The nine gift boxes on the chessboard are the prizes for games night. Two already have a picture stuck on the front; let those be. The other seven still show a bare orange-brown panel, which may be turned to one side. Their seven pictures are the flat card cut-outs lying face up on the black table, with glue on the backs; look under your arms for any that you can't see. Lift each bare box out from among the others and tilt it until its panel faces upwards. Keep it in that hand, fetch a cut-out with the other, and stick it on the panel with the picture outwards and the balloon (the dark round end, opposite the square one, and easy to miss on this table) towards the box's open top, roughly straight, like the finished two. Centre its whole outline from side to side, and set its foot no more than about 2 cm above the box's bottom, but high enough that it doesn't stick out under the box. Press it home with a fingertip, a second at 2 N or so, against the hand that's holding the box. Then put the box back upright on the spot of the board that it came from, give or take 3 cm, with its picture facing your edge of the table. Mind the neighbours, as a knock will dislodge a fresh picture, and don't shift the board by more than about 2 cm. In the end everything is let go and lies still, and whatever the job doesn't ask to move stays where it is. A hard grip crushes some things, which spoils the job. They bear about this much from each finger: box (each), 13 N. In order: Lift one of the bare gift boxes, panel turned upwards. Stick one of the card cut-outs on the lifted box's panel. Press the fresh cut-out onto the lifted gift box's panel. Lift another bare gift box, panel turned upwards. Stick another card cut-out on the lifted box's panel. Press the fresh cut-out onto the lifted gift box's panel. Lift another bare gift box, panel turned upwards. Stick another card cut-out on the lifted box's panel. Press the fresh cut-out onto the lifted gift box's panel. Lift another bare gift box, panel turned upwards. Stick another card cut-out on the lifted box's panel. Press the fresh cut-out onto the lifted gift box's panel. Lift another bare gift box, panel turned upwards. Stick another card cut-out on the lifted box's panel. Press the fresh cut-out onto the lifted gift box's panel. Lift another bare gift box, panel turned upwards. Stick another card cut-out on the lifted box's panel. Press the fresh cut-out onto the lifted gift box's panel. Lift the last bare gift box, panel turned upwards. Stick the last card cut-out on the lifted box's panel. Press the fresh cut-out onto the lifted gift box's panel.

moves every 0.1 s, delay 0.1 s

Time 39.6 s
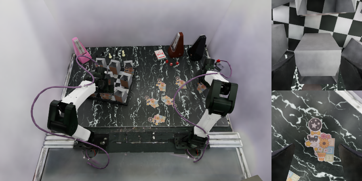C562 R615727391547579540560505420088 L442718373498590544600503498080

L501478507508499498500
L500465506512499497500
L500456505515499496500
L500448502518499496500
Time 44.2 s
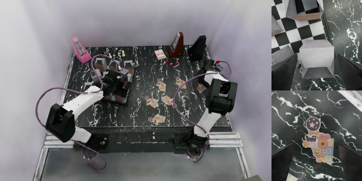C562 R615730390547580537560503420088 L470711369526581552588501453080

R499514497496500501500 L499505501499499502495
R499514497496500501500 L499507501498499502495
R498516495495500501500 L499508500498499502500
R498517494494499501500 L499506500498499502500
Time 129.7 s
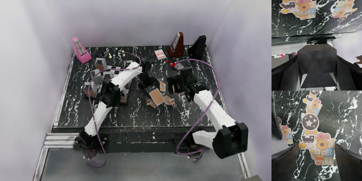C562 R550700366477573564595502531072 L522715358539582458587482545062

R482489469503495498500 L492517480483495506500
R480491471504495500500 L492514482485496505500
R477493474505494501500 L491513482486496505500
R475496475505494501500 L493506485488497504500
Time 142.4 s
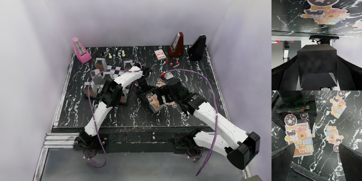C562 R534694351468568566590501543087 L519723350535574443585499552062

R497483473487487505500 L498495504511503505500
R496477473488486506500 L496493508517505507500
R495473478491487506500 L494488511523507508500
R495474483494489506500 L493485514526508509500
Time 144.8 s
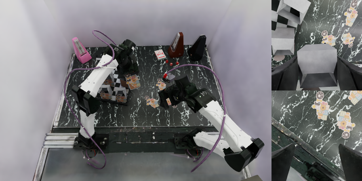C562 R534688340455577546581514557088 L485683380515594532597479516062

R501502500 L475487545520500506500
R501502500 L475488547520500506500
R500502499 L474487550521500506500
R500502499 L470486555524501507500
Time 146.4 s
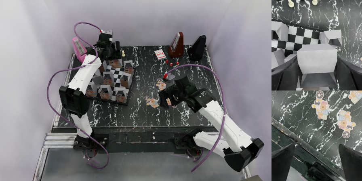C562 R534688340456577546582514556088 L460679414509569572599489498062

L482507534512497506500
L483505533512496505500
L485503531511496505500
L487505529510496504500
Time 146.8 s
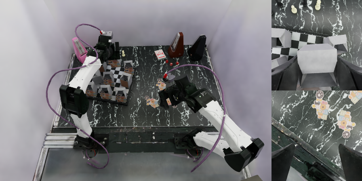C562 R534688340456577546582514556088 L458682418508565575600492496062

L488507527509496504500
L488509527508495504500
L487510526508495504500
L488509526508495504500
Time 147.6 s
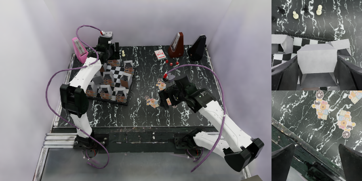C562 R534688340456577546582514556088 L457683421508562578600494494062

L489507521505494503500
L490507519504495502500
L493504515504497502500
L497498510504498501500
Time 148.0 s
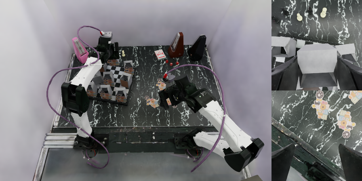C562 R534688340456577546582514556088 L455686424504561579600496498062

L501493505504499500500
L503494502
L503497499
L503499498
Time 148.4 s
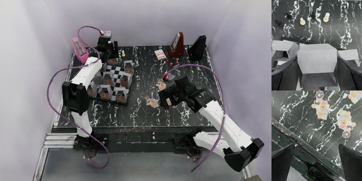C562 R534688340456577546582514556088 L454685427502558582600497500062

L503500497
L503500497
L503500497
L502500497
L501500497
L501499498
L501498498
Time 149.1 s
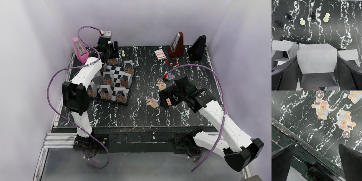C562 R534688340456577546582514556088 L454685427502558581600497500062

L501498498
L501498498
L501498499
L500498499
L500498499
L500498499
L500497499
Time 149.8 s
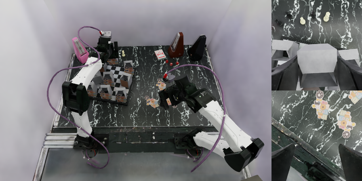C562 R534688340456577546582514556088 L454686427501559581600497500062

L500497500
L500506501498500500500
L501516502497500501500
L501530504494500501500
L502544506491500502500
L502549506490500502500
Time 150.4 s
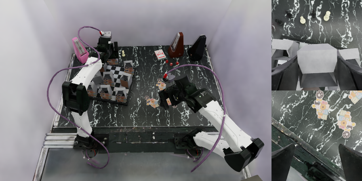C562 R534688340456577546582514556088 L454686426501559581600498500062

L502558506488500503500
L502557505489500503500
L502549504490500502500
L501545502491500502500
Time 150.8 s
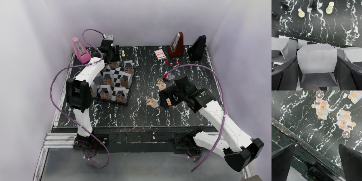C562 R534688340456577546582514556088 L454697427500565576600500500062

L501541502492500502500
L501538501492500502500
L501536501493500502500
L501532501494500501500
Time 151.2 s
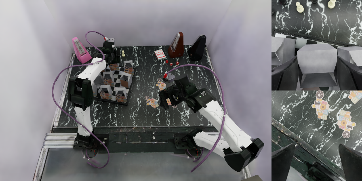C562 R534688340456577546582514556088 L454703428499568573600501500062

L501530500494500501500
L501529500494500501500
L500530500494500501500
L501531500494500501500
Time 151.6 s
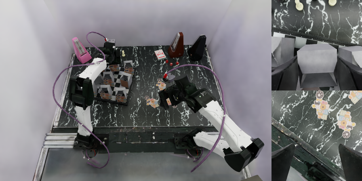C562 R534688340456577546582514556088 L454706428499570571600502500062

L501530500494500501500
L501529500494500501500
L500527500495500501500
L500525500495500501500
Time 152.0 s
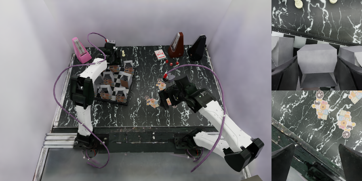C562 R534688340456577546582514556088 L454708428498571570600502500062

L501522500496500501500
L501522500496500501500
L500522500496500501500
L501522500496500501500
L501520500496500501500
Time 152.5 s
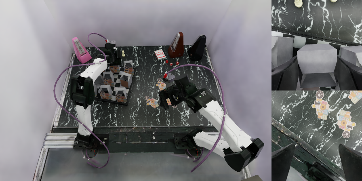C562 R534688340456577546582514556088 L454710428498572569600503500062

L500513500
L501504500
hold
hold
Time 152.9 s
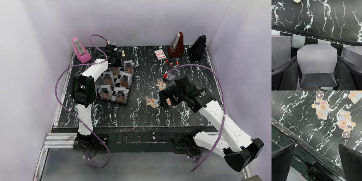C562 R534688340456577546582514556088 L454715428497574567600503500062

L501500500500500499519
L501500500500500499519
L501500500500500499515
hold
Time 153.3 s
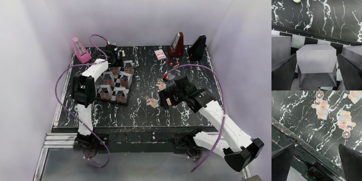C562 R534688340456577546582514556088 L454715428498574567600503500080

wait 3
R496505507501501499500 L499499500
R493511514502502499500 L499498500
R487519524504505499500 L499493500502500500500
R482524531506506499500 L499488501
R482519531508506499500 L499486500503500500500
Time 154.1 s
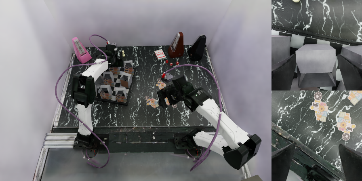C562 R533693343458578546583513554088 L454715428498574567600503500080

R480518534509507500500 L499476501505500499500
R479518535510508501500 L499467501507500499500
R477523536510509501500 L499459501509500498500
R483517528508507501500 L499459500509500498500
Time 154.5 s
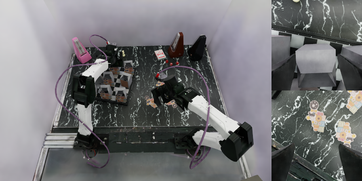C562 R527702351462577551586509551088 L454715428498574567600502500080

R484518525507507501500 L499449500510500498500
R483520523506506501500 L499443500512500497500
R481529522505506500500 L499440499512500497500
R485525516503505499500 L499447499511500498500
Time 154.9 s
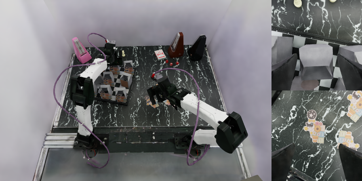C562 R523710357465576555588506547088 L454708428499571570600501500080

R487526514502505499500 L490453503509503498500
R486524514503505500500 L483460506508506498500
R487521512503504500500 L483465507507507498500
R491520509502504499500 L469467511507506500500
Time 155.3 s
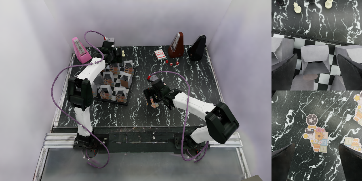C562 R519720360469578555590505544088 L454702428503568573600498497080

R492513508502503500500 L460467513507504501500
R493509509503503500500 L457468515508504502500
R495507507503503500500 L467468513508503502500
R497504505502502500500 L472472510507504503500
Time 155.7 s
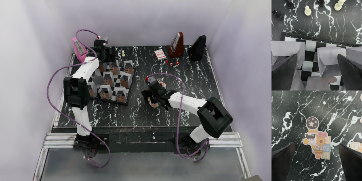C562 R517725361471578555590504542088 L445702430505569573600498496080

R498500504502502500500 L478475509507504504500
R499499503 L478476509506504504500
R500499502 L476477509506503504500
R500499502 L477478509506502503500
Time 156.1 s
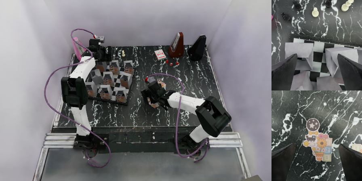C562 R517726361471578556591504542088 L438701431505568573600499494080

R500499502 L481481508505502503506
L485483508505503502506
L486484508504503502505
L485486508504503502500
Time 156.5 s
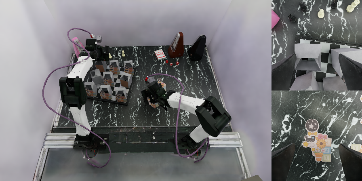C562 R517726362472577557591503541088 L433700432504568573600500494085

L485487508504502503500
L486489507503502502500
L490490507503502502500
L492489507503502502500
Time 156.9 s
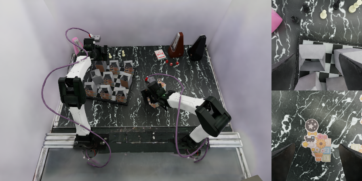C562 R517726362472577557591503540088 L431700432505567574600501493086

L493488506504502502500
L493486506504501502500
L493486506504501502500
L493486506504501502500
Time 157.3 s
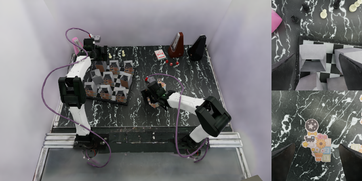C562 R517726362472577557591503540088 L431701433505568573600501492086

L495489504503500501500
L498495502
hold
L501498500
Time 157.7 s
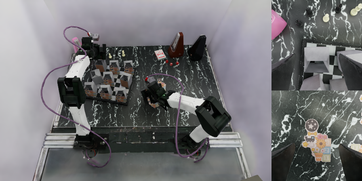C562 R517726362472577557591503541088 L429698434504565575600503492086

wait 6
R497503500500499499500 L500503501
R496506499499498499500 L499508501499500500500
R497511499498498497500 L499518502496500500500
R499513499497499497500 L499529501494500500500
R500508500 L499529501494500500500
R500507500499499498500 L499533499493500500500
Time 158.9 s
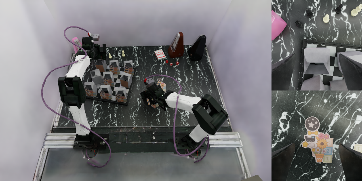C562 R517730361474580554591502541088 L429700435504566575600503492086

R500505500499499499500 L499530499493500500500
R500506500 L499529498493500500500
R500508500499499498500 L499529498494500500495
R501507499499499498500 L499526498494500500495
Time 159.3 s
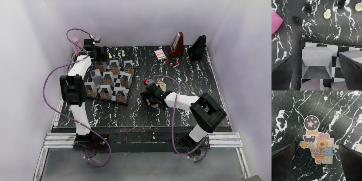C562 R517732361475581553591501541088 L429705435504569572600503492086

R501507499 L499521498495500500493
R502506498498499498500 L499520498495500500493
R503507497498500498500 L499519498496500500493
R505508495497500497500 L499517497496500500500
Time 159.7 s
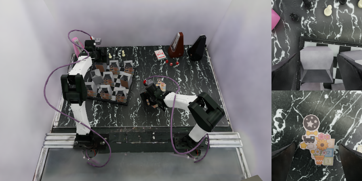C562 R517734360476582552591501541088 L429710435504571570600503492077

R505507495497499497500 L499515497496500500500
R504505495498499497500 L499514497496500500500
R504505496498499498500 L499514498497500500500
R504505496498499498500 L499513498497500500500
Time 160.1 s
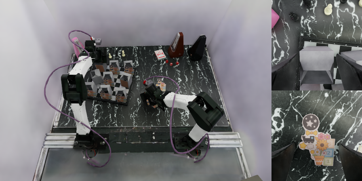C562 R517735360477583551591500541088 L429710435504572570600502492075

R504505496498499498500 L499513497497500500500
R504505496498499498500 L499512497497500500500
R504505496498500498500 L499512497497500500500
R504505496498500498500 L499510498
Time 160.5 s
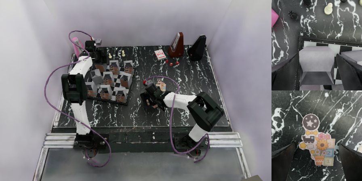C562 R517735360477583551591500541088 L429712435504572569600502492075

R504504496498500498500 L499507498
R504504496498500498500 L499504498
R504504496498500498500 L499501498
R504504496 L499501498
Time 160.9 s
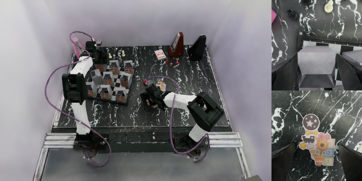C562 R517735360477583551591500541088 L429713435504573568600502491075

R504504496 L499501498
R504504496 L499501498
R504504496 L500501498
R504504496 L500501498
R504504496 L500501498
R504504497 L500501498
R504504496
R504504497
R504504497
R504504497
R504504496498500498495 L500499499500500500495
R503504496498500498495 L500499499500500500495
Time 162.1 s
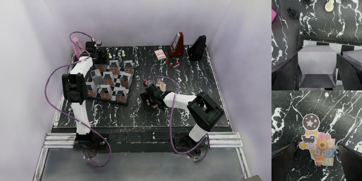C562 R517735360477583551591500542087 L429714435504574568600502491074

R503504497498500498493 L500499500500500500493
R503504496498500499493 L500498500500500500493
R503504496498500499493 L500497500500500500493
R503504497498500499493 L500497501501500500493
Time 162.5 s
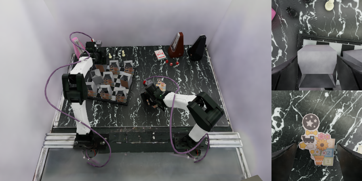C562 R517735360477583551591500542080 L429715434504574567600502491065

R503504497498500499493 L500497501501500500494
R503503497498500499493 L500497502
R503503497498500499493 L500497502
R503504496498500499493 L500496502
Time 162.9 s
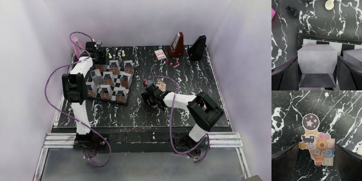C562 R517735360477583551591500542073 L429715434504574567600502491062

R503503497498500499493 L500496502501500500507
R503503497498500499495 L500497502
R503503497498500499507 L500497502
R501501499500500500500 L500491500
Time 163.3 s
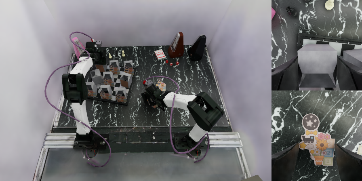C562 R517735360477583551591500542072 L429715434504574567600502491062

R499498501501500501500 L500485499499500500500
R499497501 L501471495498500499500
R499497501 L501457493497499498500
R499497501 L501462493498499498500
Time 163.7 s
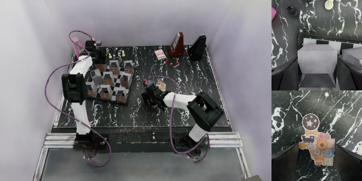C562 R517735360477583551591500542072 L429713434504575566600502491062

R499497501 L501460489497498497500
R499496501 L501460485496497496500
R499496501 L501453484497496495500
R499496501 L503448482498495494500
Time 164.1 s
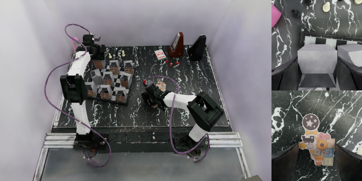C562 R517735360477583551591500542072 L429701433505576565600501491062

R499495501501500502500 L506451477497494493500
R499495501 L508452472497493492500
R499495501 L515456466496493491500
R499495501 L522459460495492491500
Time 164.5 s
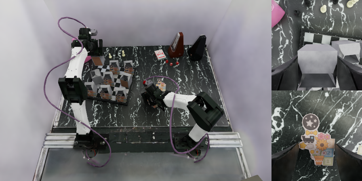C562 R517735360477583551591500542072 L429688429506577564600497495062

R498494500 L527464458495493491500
R498494501 L533472457494493490500
R498494501 L536480456493494490500
R497493503503500502500 L535487455491493490500
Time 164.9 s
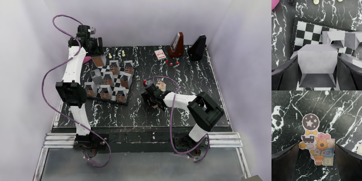C562 R517735359477584550591500542072 L435679419508579561599489501062

R496493504503500503500 L535497454488493490500
R496493505504500503500 L535502455486494490500
R496493506504501503500 L535505454485494490500
R496494505504500503500 L526505465488495492500
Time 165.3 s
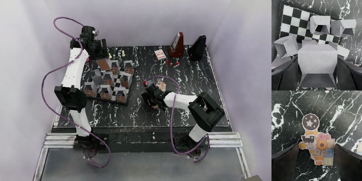C562 R518735359477584549591500542072 L444676408513582555598481505062

R496494506504500503500 L526504464488495492500
R496495506504501503500 L528502463487495491500
R495495506503501502500 L533503457485495490500
R496496505503500502500 L527502464488496492500
